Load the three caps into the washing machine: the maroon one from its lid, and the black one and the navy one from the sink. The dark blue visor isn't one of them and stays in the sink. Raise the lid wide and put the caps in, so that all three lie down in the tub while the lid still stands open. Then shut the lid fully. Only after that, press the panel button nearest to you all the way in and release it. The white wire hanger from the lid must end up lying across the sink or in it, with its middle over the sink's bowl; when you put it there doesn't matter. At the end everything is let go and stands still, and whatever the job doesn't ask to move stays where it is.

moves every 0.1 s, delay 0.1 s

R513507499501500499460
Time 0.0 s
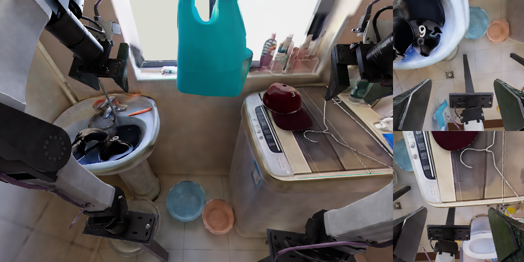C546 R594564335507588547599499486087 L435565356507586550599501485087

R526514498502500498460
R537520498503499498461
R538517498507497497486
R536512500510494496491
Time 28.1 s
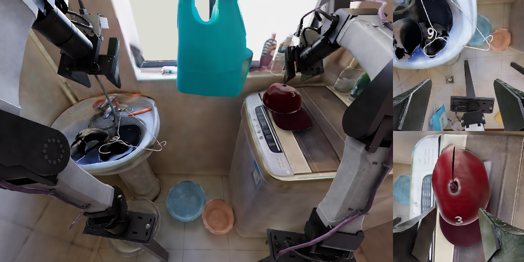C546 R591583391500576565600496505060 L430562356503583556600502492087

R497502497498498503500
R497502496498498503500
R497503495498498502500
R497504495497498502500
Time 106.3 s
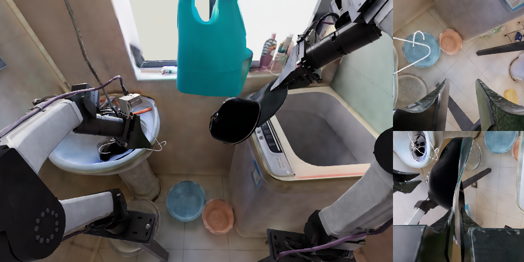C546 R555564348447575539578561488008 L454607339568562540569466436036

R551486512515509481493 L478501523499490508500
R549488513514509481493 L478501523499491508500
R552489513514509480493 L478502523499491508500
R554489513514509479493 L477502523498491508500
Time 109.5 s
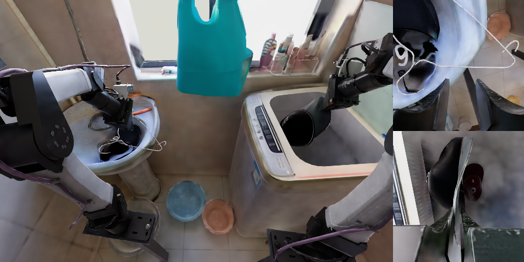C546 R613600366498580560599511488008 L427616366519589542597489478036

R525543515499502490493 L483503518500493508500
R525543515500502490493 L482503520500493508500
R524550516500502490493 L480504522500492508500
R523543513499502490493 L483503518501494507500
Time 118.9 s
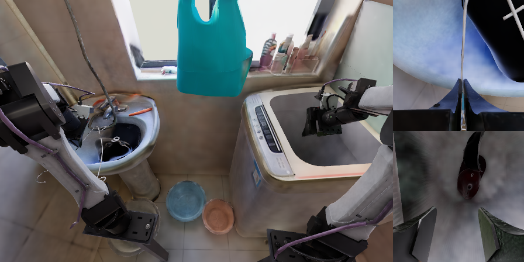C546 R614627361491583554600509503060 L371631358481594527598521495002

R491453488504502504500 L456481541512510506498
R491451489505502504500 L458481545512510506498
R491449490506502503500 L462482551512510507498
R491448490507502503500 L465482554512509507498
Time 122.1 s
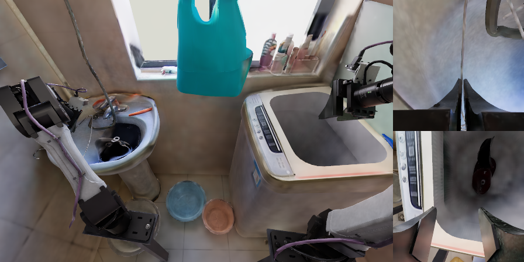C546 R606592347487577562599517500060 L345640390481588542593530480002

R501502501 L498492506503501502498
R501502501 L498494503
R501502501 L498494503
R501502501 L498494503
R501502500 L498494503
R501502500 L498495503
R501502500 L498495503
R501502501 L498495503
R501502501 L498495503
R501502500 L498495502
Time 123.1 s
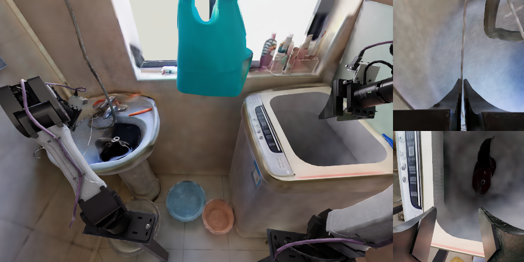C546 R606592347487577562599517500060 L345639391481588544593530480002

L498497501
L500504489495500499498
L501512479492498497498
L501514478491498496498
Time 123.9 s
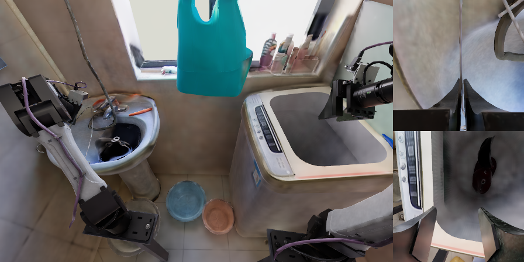C546 R606592347486578562599517500060 L344635397479583552591536480002

hold
L499500500500500500534
L499500500500500500534
L501501498500499499525
L504504495498497497500
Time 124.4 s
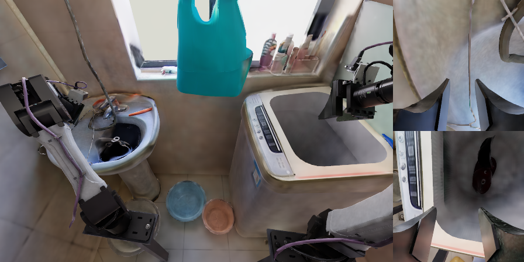C546 R606592347486578562599517500060 L343634398477581554590539479035

L505504494498497496500
L505505494498497496500
L505505494498497496500
L512489483498498496505
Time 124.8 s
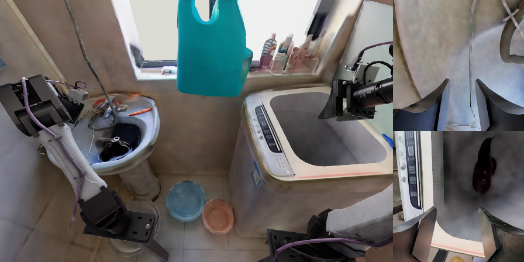C546 R606592347487577562599517500060 L343634398477581554590539480035

L519473472498498496505
L531474468497498493523
L537481472498498491520
L539499476497498489512
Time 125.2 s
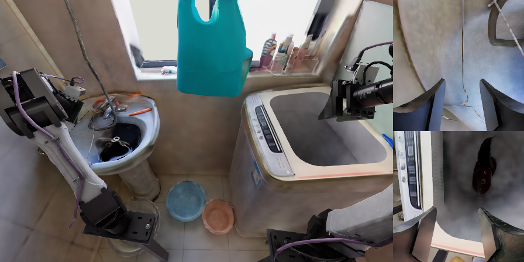C546 R606593347487578562599517500060 L348624392477581553591537482053

L547515476495498486500
L550520477495499485500
L552516481496499485500
L553509485498500486500
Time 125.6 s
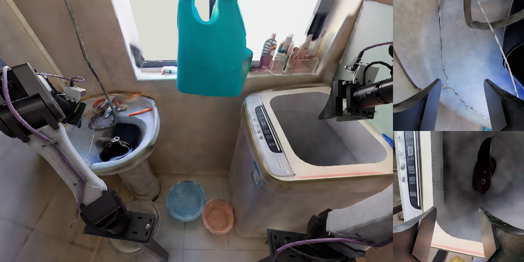C546 R606593347487578562599517500060 L358624383482585550595529485059

L554506486499500486500
L552507484499500486500
L552509482498500486500
L552511482498500486500
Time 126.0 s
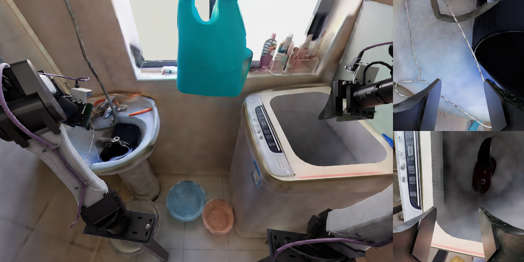C546 R606593347487578562599517500060 L370624377489586549597520487059

L551511483498500486500
L540510488498500488500
L535509490498500490500
L532510490498501490500
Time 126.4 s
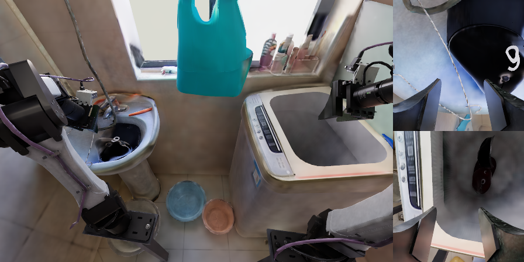C546 R606593347487578562599517500060 L381624372495587549599512489059

L533512489497501490500
L530510492498502491500
L527510493498502492500
L526510493497502492500
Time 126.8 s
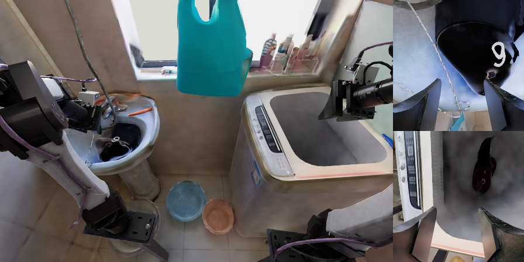C546 R606593347487578562599517500060 L386624370498587549599508491059

L524510493497502492500
L523510493497502492500
L524511492497502492500
L523510492497502493500
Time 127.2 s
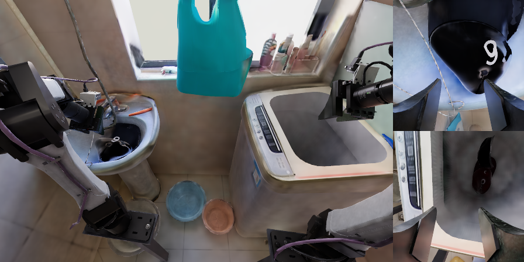C546 R606593347487578562599517500060 L389624369499587549599506491059

L521510494497502493500
L518509496498502494500
L516510496497503494500
L515510496497503495500
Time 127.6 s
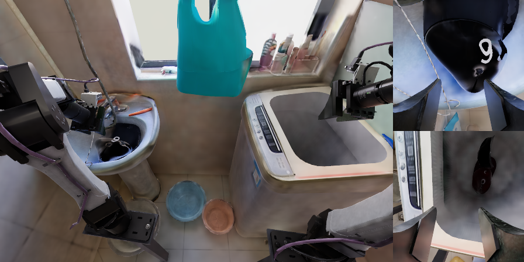C546 R606593347487578562599517500060 L390624368500587549600504492059

L515510497497503495500
L515510497497503495500
L513509497498503495500
L509508497498501496500
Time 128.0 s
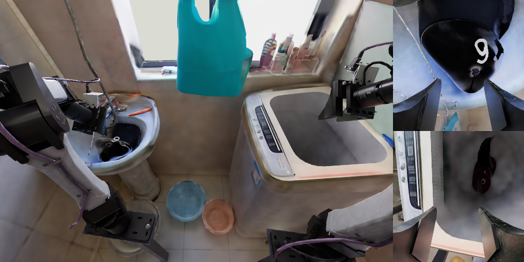C546 R606593347487578562599517500060 L392625368502587549599503490059

L504506497
L502504499
L501503499
L500503499
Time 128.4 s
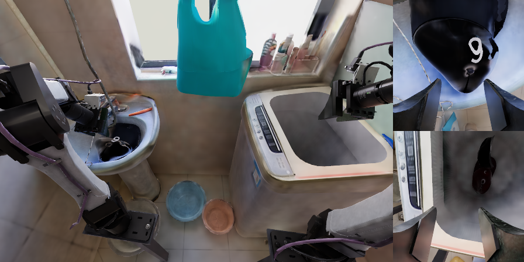C546 R606593347487578562599517500060 L394626367505588548599500490059

L500503500
L500503500
L500503500
L500503500
L500503500
L500503500
L499502500
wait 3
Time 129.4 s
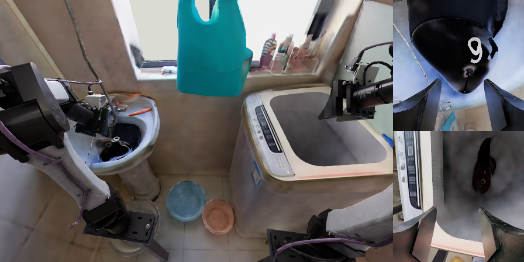C546 R606593347487578562599517500060 L394627367506588547599499490059

hold
L503509500503502508500
L507519499506504515500
L505525501507504517500
L492512512511503518500
L479500523514500517500
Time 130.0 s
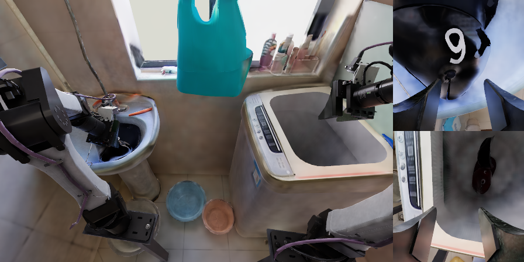C546 R606593347487578562599517500060 L401638362505590544599502485059

L481499521513500515500
L483499519511501513500
L484498518509501512500
L484497518508501511500
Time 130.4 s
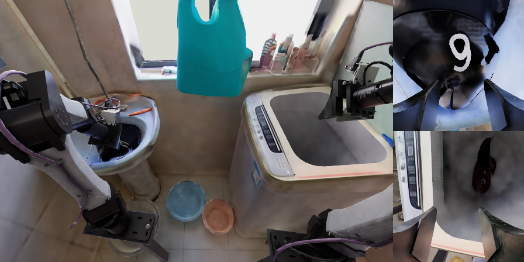C546 R606593347487578562599517500060 L400642364499587549598510485059

L484499518507500510500
L484500517507500509500
L484500516507500508500
L485499515506501508500
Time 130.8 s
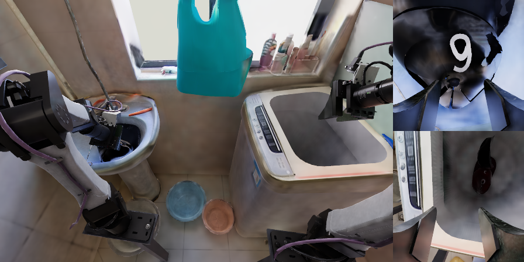C546 R606593347487578562599517500060 L399644365497587550598512485059

L486497515506501508500
L486495514506501508500
L487493513506501507500
L487493512506500507500
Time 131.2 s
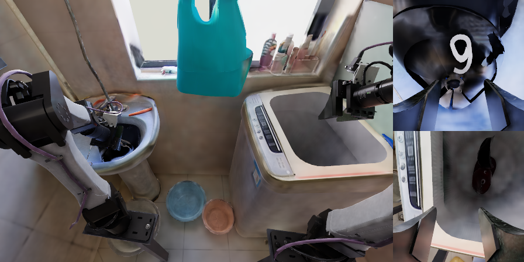C546 R606593347487578562599517500060 L399646365497586550598512485059

L487493512506500507500
L487493512505500507500
L488492512505500507500
L489492511505500506500
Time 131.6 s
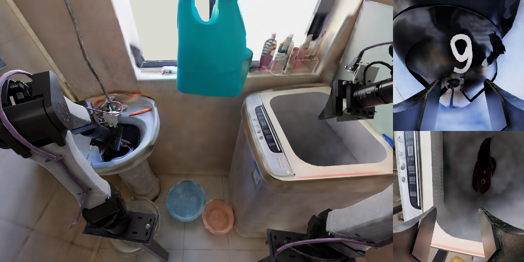C546 R606593347487578562599517500060 L398646366496586551598514485059

L491493510504500504500
L494494508503500503500
L496495506503500502500
L497495506
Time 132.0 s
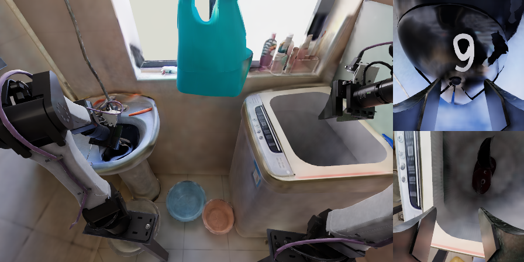C546 R606593347487578562599517500060 L397645367493585553597518484059

L498496505
L499497503
L499497502
L499498502
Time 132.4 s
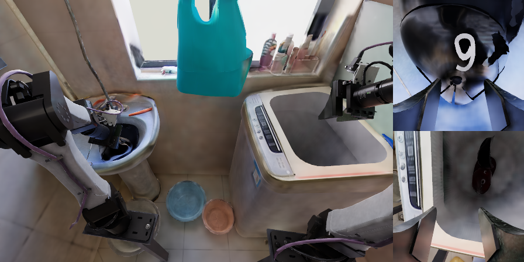C546 R606593347487578562599517500060 L396644368492584554597519485059

L499498502
L499498502
L499498502
L499498502
L499498501
L499498501
L499498501
L499498501
L499498501
L498499504499501494500
L497500506498502488500
L500502504498502488460
L506508495496502489460
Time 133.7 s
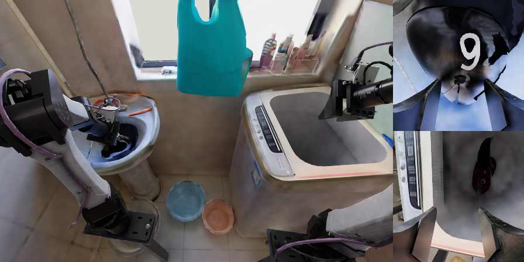C546 R606593347487578562599517500060 L393642372493583556597518486052

L514512488495503491460
L516513487494503492476
L516514487494503492477
L516514487494503492477
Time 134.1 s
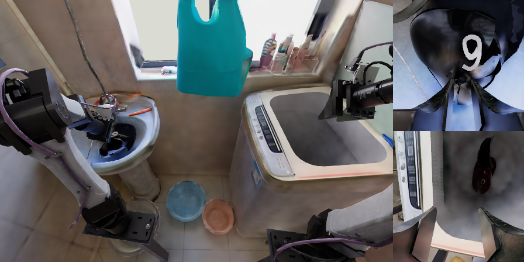C546 R606593347487578562599517500060 L392641373494582557598517486023

L515513487494503492490
L514513487494503493490
L512511488494502494490
L511509489495501495490
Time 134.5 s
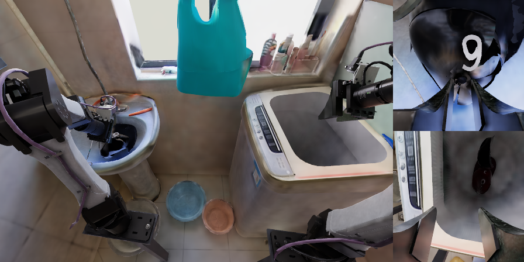C546 R606593347487578562599517500060 L392642373497582557598514485023

L509507491496501496490
L507504494497501497490
L507504494497501497490
L509496490494500497490
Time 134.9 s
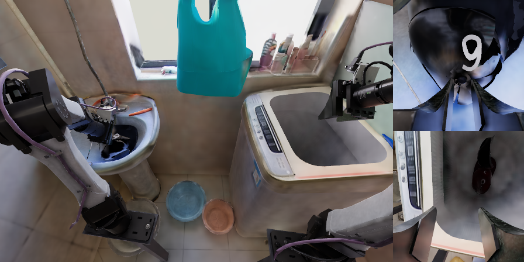C546 R606593347487578562599517500060 L393643371499584554598512484023

L509487488492500497490
L508487490493500497490
L509482488492500498490
L508479489493500499490
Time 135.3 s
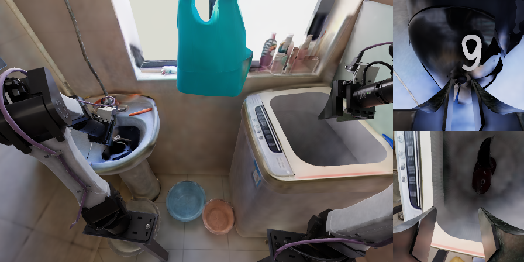C546 R606593347487578562599517500060 L395643369503587549598506483023

L508477489493500500490
L506479492495500502490
L504478494496500503490
L503479494497499503490
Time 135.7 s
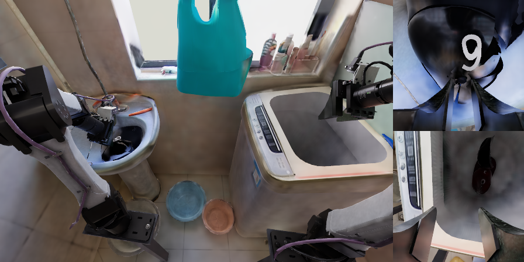C546 R606593347487578562599517500060 L397640366507590542598501482023

L502478494497499503490
L502477493497499503490
L502476493496499503490
L503475492496499503490
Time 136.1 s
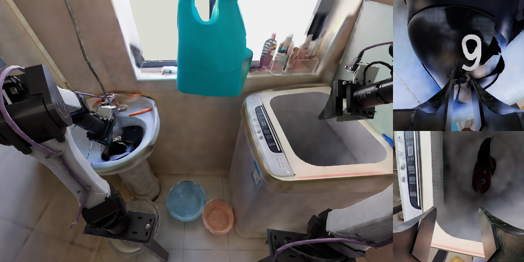C546 R606593347487578562599517500060 L398639365508592539598500481023

L503478492497499503490
L502480493498499504490
L502482494499499504490
L502482494499499504490
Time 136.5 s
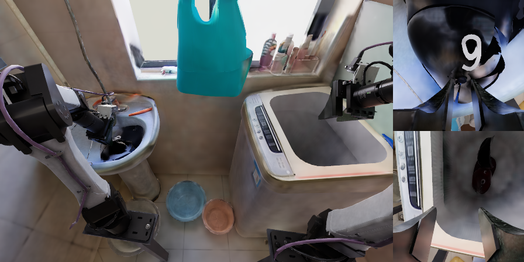C546 R606593347487578562599517500060 L398638365508592537598499481023

L502482494499499504490
L501482494499499503490
L501484495499498503490
L498490497500498502490
L496496500
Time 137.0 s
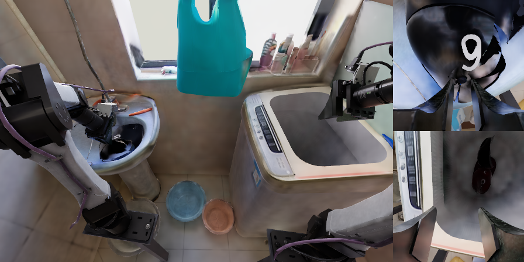C546 R606593347487578562599517500060 L400633363507593536598500481023

L495499501
L495500501
L495500501
L495500501
L496500501
L496500501
L496500502
L496500501
L497500502
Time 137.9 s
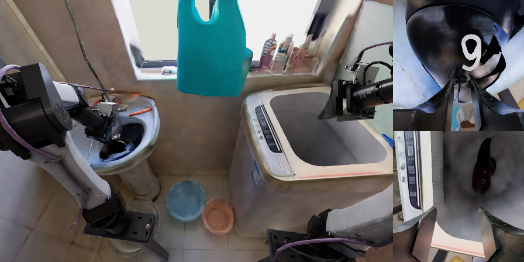C546 R606593347487578562599517500060 L400633363507593536598500481023

L497500502
L498500502
L497500502
L498500502
L498500502
L498500502
L498500502
L499500502
L499500502
L499500502
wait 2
L505487495498500499490
L510475489496500498490
L511468487495500497490
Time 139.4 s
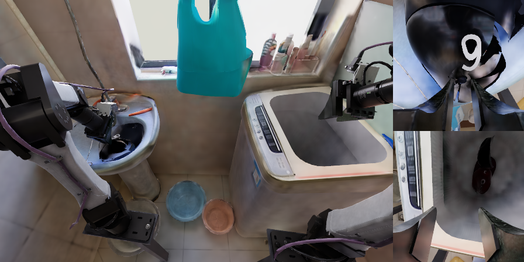C546 R606593347487578562599517500060 L400632363506593536598500482023

R488497499498499503513 L515462482496500498490
R477495499496497506513 L519461479497501498490
R474494498496497508509 L520467480
R467490497494497510500 L520464481502502501490
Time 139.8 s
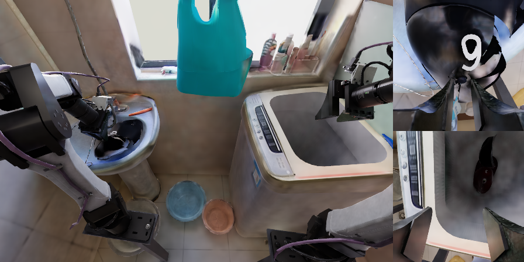C546 R603593347485578561598518502072 L402621358506594533599500484023

R465489496494497511500 L520465480505502504490
R465489496494497512500 L519469481506502505490
R463491495493497513500 L527476479506505503490
R462490494492498514500 L533485477504508500490
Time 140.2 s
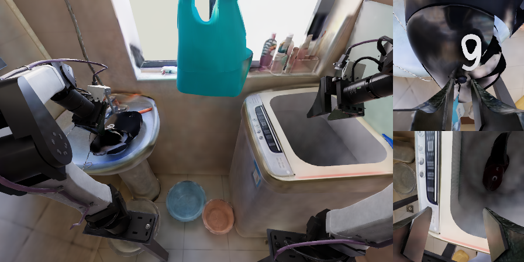C546 R596590347478579557597523505073 L407607353501591541598507482023

R463491495493498513500 L534492478503509498490
R462491495492497514500 L539495481503512495490
R461491493491497514500 L544497484503514492490
R463491494491497514500 L545501487502516490490
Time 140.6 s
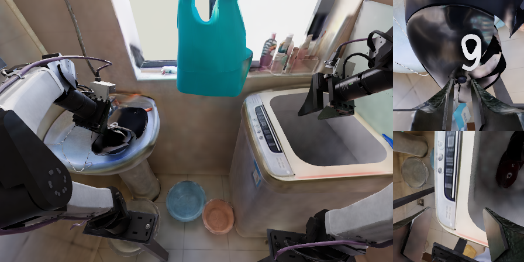C546 R586588346470580553595531507073 L416601348502588547596511475023

R462492494490497514500 L549501487503518488490
R461493493489497515500 L550500486504519488490
R464495494489498514500 L547500488504518488490
R463494494488497514500 L548498487504520488490
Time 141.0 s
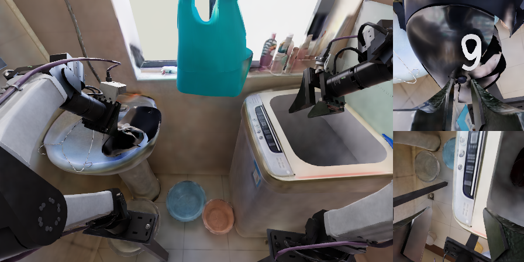C546 R577584346462579548592538510073 L428599344514586549593506463023

R461493493488497515500 L549498486505521487490
R465493494489497514500 L545500487504519488490
R463492492488497514500 L546498486504520488490
R461491492487497515500 L548496486505522487490
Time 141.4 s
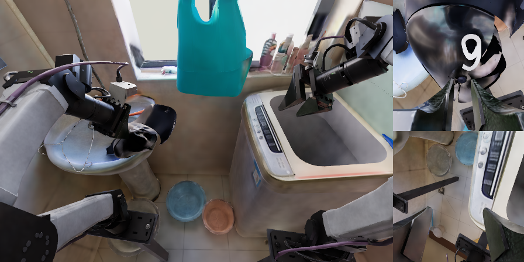C546 R568582345454578542588546511073 L439597340528582550586502449023

R465493493487497513500 L542498488503519488490
R463492492486497514500 L544497487504520487490
R460490491485497515500 L546495487505522487490
R466492492487497513500 L539497489504518488490
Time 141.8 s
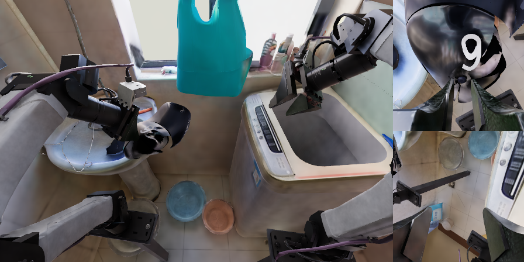C546 R559579344446576536583554512073 L450595336542577548576499435023

R464490491486497514500 L541493489505519487490
R462489490485497514500 L544492490506521486490
R468491492487497512500 L538493493505518488490
R467490491487497512500 L537491494505518487490
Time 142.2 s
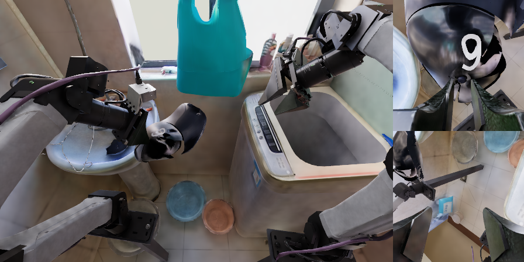C546 R549576343438573528578562512073 L460593332555572542564496423023

R470490492486497512500 L535490496506516487490
R469490492486497512500 L537490495506517487490
R475493493487498510500 L530492497505514489490
R478494492488498509500 L526492498505512489490
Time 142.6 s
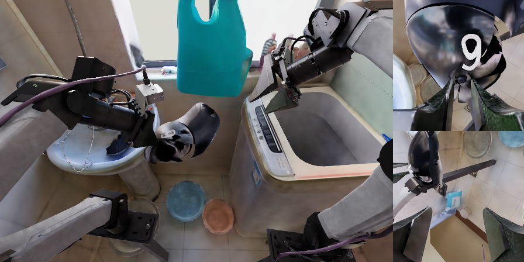C546 R542574342432570522573568512073 L467591329565567537553495415023

R480494494488498508500 L524493499504511490490
R480494494489498508500 L525493497504512490490
R482495494489498507500 L524492497504512490490
R483496494489498507500 L522493498504511491490
